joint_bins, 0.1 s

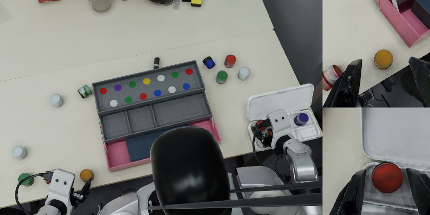R joints 34 -35 -30 -36 33 42 26, 190 -285 32, 75 14 -64, 18 -98 -1, 47. L joints 55 34 52 -45 -34 31 -54, 129 256 84, 66 -38 -64, -49 -87 0, 57. Camera -66 72 950, 37 -8 -92, -20 -98 0

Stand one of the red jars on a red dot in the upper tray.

128 128 128 128 128 128 128 144 128 128 128 128 128 128 128 172
